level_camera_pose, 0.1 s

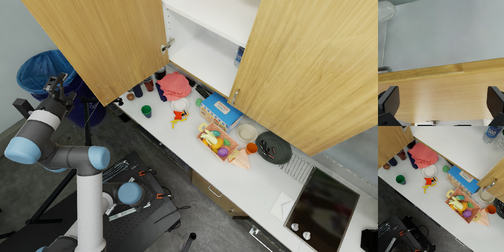R -448 515 436, 5 15 99, 18 -97 14, 85. Camera 1272, 0 89 46, 100 0 0
R388629359505515599518403514085

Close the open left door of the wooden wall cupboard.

R386629363513516598516402514085
